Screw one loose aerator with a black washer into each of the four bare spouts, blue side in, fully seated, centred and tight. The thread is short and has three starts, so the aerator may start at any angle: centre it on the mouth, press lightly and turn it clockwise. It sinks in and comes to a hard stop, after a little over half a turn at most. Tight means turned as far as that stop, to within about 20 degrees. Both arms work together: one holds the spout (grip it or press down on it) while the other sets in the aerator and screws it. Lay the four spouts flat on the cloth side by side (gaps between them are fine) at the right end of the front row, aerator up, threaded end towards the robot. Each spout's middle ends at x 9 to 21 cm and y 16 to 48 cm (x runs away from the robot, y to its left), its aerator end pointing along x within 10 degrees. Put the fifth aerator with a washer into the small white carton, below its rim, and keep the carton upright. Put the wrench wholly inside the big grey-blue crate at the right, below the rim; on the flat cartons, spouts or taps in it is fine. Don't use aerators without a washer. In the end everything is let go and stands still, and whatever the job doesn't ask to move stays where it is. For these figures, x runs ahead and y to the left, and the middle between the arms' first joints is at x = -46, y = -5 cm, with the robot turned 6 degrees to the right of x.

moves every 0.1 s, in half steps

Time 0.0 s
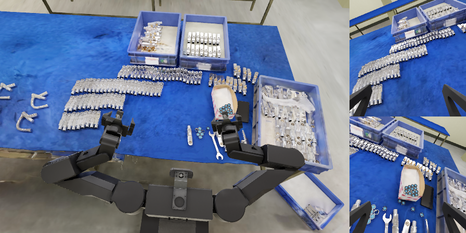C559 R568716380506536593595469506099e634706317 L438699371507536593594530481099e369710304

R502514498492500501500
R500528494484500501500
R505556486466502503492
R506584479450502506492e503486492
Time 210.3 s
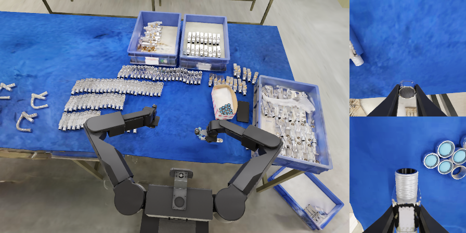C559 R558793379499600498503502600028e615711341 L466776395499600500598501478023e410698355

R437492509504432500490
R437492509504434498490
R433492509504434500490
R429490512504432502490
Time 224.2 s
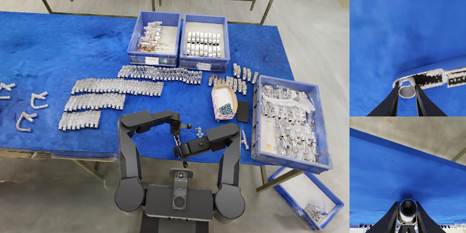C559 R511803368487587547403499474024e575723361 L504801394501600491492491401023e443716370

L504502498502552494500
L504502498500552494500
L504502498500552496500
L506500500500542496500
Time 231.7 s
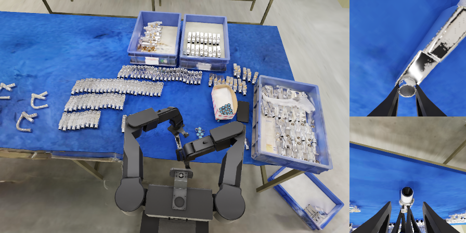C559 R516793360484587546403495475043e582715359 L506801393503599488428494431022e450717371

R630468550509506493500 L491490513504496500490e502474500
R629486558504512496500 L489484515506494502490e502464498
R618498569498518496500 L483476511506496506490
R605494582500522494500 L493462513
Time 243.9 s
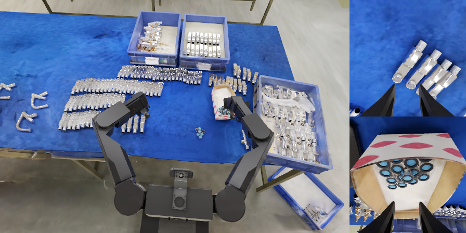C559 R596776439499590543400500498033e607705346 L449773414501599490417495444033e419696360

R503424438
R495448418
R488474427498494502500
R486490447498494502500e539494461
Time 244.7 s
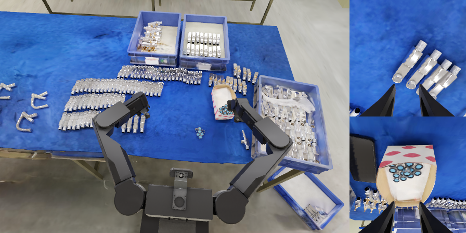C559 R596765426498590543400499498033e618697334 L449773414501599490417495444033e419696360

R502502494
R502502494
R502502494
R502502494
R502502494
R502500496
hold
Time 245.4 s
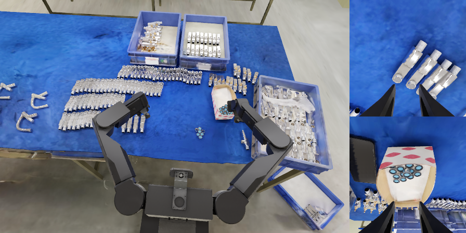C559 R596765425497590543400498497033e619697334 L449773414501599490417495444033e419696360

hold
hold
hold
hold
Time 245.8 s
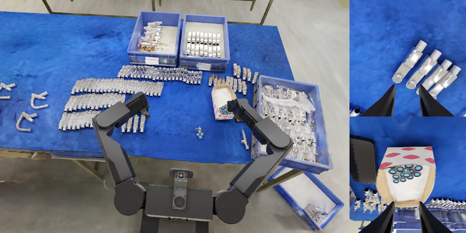C559 R596765425497590543400498497033e619697334 L449773414501599490417495444033e419696360

hold
hold
hold
hold
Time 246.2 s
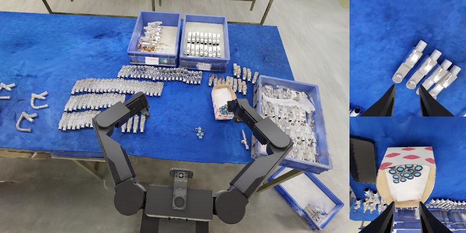C559 R596765425497590543400498497033e619697334 L449773414501599490417495444033e419696360

hold
hold
hold
hold
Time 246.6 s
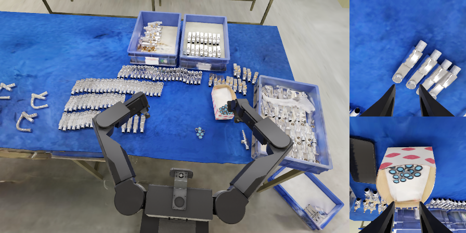C559 R596765425497590543400498497033e619697334 L449773414501599490417495444033e419696360

done
